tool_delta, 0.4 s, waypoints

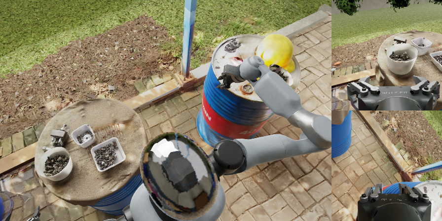R 285 970 732, -27 87 40, 17 -37 91, 39. L -543 924 93, -20 59 78, 97 1 25, 102. Camera 1117, 0 87 50, 100 0 0

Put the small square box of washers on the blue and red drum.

R647434518512503442501
